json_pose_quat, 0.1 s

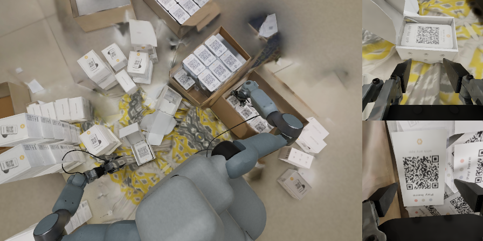R 153 -622 64, 0 1 -100, -100 0 0, 91. L 312 257 151, -13 -75 -64, -98 18 0, 50. Camera 148 -107 1424, 10 -8 -99, -63 -78 0
{"right": {"position": [0.153, -0.622, 0.064], "rotation": [0.003, -0.706, 0.708, 0.001], "gripper": 0.091}, "left": {"position": [0.312, 0.257, 0.151], "rotation": [0.323, 0.580, -0.696, 0.272], "gripper": 0.050}}

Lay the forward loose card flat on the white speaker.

{"right": {"position": [0.155, -0.625, 0.065], "rotation": [-0.003, -0.706, 0.708, 0.000], "gripper": 0.092}, "left": {"rotation": [0.323, 0.580, -0.696, 0.273]}}
